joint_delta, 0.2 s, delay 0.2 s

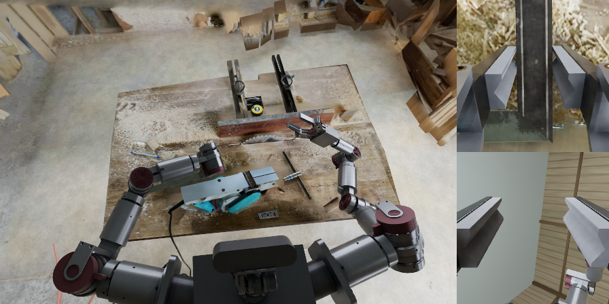R joints 132 -76 -45 -35 104 105 -2, 497 -251 356, 18 81 55, 6 55 -83, 51. L joints -1 96 17 -48 -82 72 -88, 534 113 35, 35 8 -93, 22 -98 0, 30. Camera -88 44 1210, 49 -3 -87, -10 -99 -2

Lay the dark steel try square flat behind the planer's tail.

R500500500500500500500501 L513510510518502490503470
